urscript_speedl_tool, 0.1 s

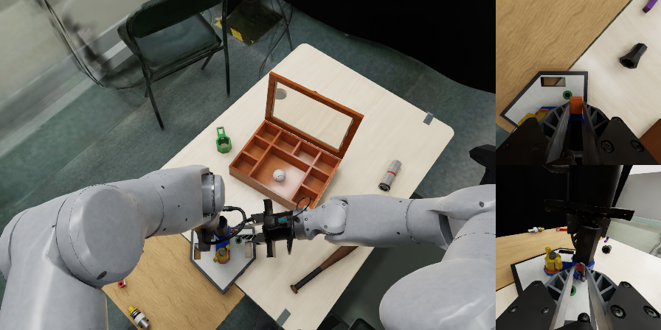R -27 843 262, -94 35 1, -3 -12 99, 16. L -96 858 267, -1 100 0, -4 0 100, 18. Camera 902, 0 88 47, 100 0 0

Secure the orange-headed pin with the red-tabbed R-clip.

speedl(in_tool([-0.010, 0.000, -0.003, -0.06, -0.08, 0.01]), a=5) # right
rq_move(159) # right
speedl(in_tool([0.000, 0.000, 0.000, 0.00, 0.00, 0.00]), a=5) # left
rq_move(231) # left
